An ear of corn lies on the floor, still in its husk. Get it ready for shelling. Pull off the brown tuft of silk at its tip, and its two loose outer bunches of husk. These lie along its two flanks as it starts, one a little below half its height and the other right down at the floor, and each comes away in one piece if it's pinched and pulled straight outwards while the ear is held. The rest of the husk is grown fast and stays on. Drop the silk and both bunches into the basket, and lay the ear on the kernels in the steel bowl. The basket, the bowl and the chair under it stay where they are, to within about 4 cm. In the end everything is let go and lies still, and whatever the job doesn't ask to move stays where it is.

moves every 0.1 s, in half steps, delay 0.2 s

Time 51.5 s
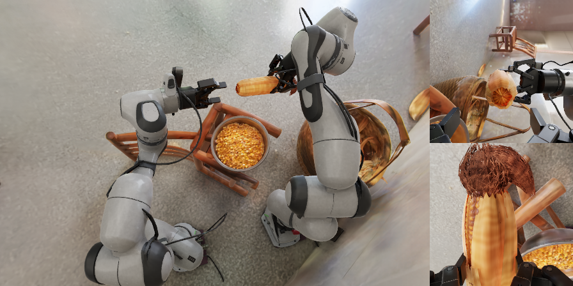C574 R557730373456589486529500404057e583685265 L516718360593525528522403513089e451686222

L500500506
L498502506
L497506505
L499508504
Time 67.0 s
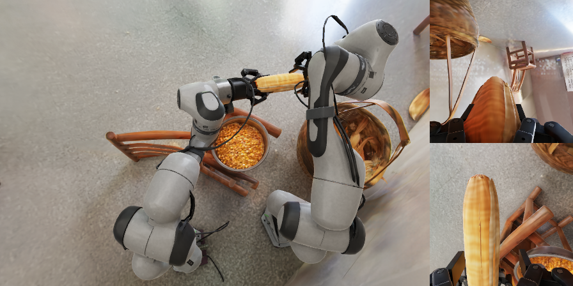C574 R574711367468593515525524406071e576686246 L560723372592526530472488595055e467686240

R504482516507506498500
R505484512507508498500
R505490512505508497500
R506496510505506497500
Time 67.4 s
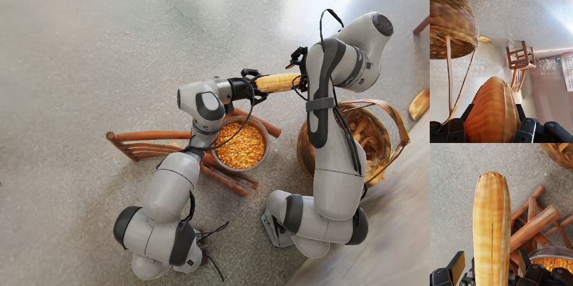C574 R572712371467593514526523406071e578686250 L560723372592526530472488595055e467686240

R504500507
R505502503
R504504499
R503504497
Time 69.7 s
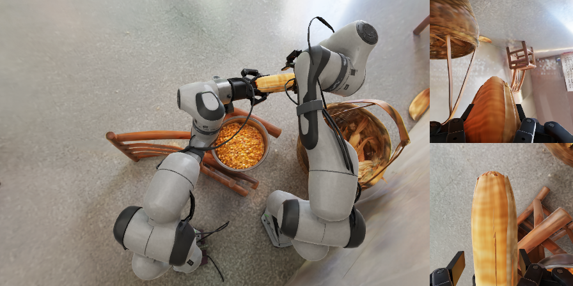C574 R570720374470594517522524405071e576686248 L560723372592526530472488595055e467686240

R494498500501502502460
R494500500501502502460
R492500500501500502460
R492500500501500502460
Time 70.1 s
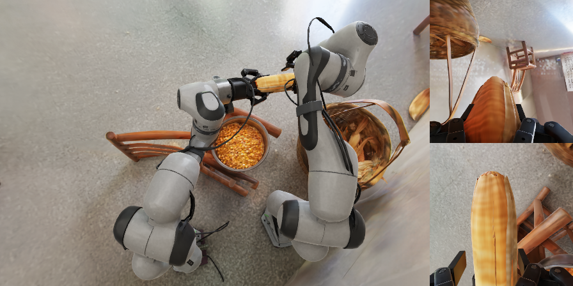C574 R570720374470594517521524405064e576686247 L560723372592526530472488595055e467686240

R494498500499500502460
R498498501499500502460
R499498502499500502467
R498502499498498501475 L502494499
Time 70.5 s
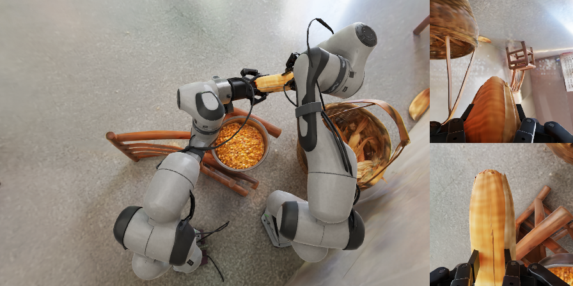C574 R570720374469593518521525405030e576686247 L559724372592526530472488595055e467686240

R498502499498498501475 L502494499
R498502499498498501476 L502494499
L502494499
L502494499
L502494499
L502494499
R501492498 L502494499
R503484497 L502494499
R515452491 L502494499
R524424486 L502496499
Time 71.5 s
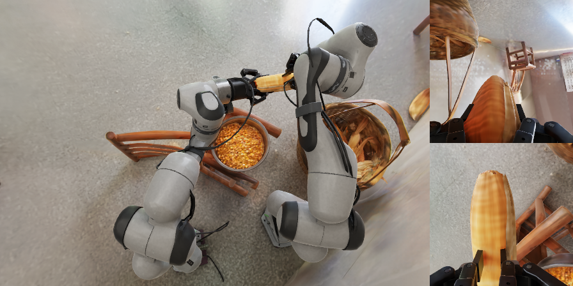C574 R570720374469593518520525405024e576686247 L559724372592526530472488595055e467686240

R539412463500502492490
R552410443503506480490 L496516501
R571442405509514459490 L490526506495496503490
R585478374512522439490 L490522506
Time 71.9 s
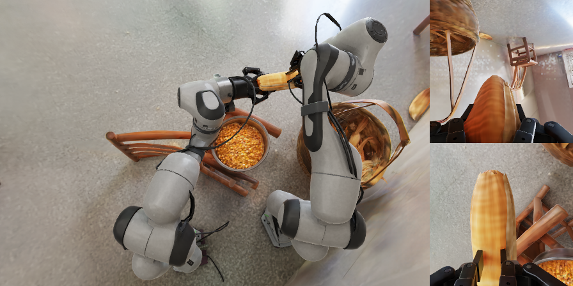C574 R572713372469593518520525405024e576686246 L561720371592525529473486595055e467686240

R593512344516528425490 L490516506518502509490
R595534327519532418490 L490506508542510515490
R602552332522532417490 L492502506561516520490
R610562343524532417490 L492500506571518523490
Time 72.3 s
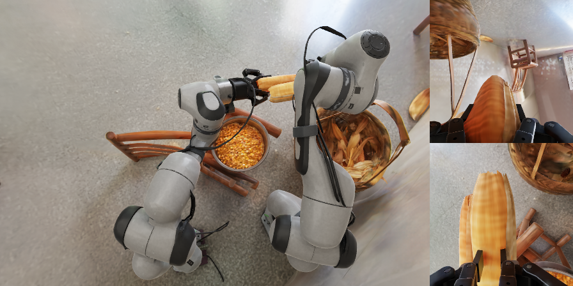C574 R582708357494597524520524405024e569691234 L561723371592526529475484595055e467686240

R623574363522530425490 L493500504574520524490
R632578382520526433490 L493498504576520524490
R644584408517522442490 L493498504576520524490
R650588426516518448490 L493498502578520525490
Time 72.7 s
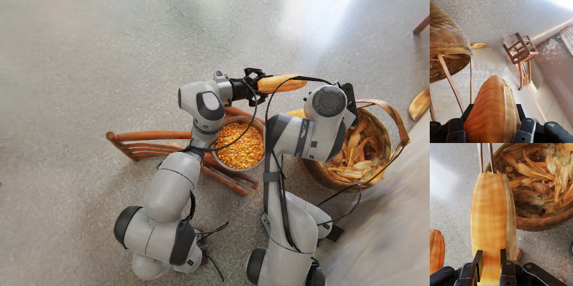C574 R594715336531590530516526405024e554707211 L561723371592526529486451586055e467686240

R654592450513512458490 L495498503578520527490
R659596463509508465490 L495496503578520527490
R663598479505504472490 L496496501576520526490
R663598487504500476490 L496496501576520526490
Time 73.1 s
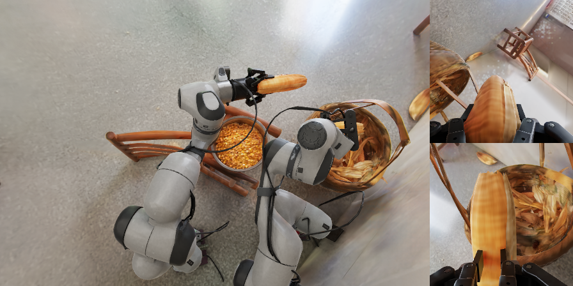C574 R613730327551580531511530405024e546723200 L560723371592526529502422563055e467686240

R663598493501500480490 L496496501578520527490
R660596497501498480490 L496496501578522527490
R615564497498498483490 L496494501578522527490
R569532497495496486490 L496494499578522525490
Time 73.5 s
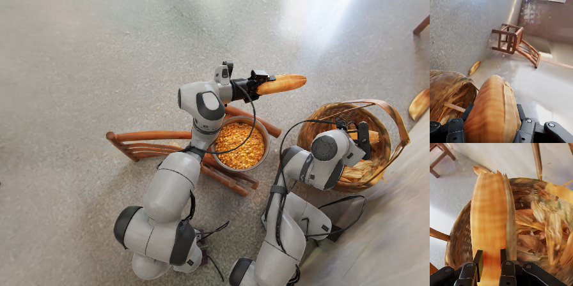C574 R635746326558575532510533406024e543726200 L560723371592526529517406529055e467686240

R533500498495494488490 L496494499578520525490
R518482501497492489490 L498492499576520524490
R516478500497492489540 L498492499555514519490
R515478498497494489540 L496492499532508511490
